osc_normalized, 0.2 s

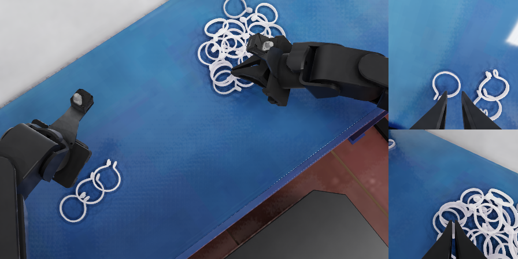R 549 -117 43, 64 51 -58, 63 -78 0, 3. L 599 198 43, 11 -19 -98, -92 -39 -2, 19. Base. Camera 328 142 885, 21 -15 -97, -59 -80 0

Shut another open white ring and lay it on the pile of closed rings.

[0.001, -0.002, 0.001, 0.000, 0.000, 0.000, 1.00, -0.027, -0.012, -0.043, 0.000, 0.022, 0.001, 0.60, 0.000, 0.000, 0.000]
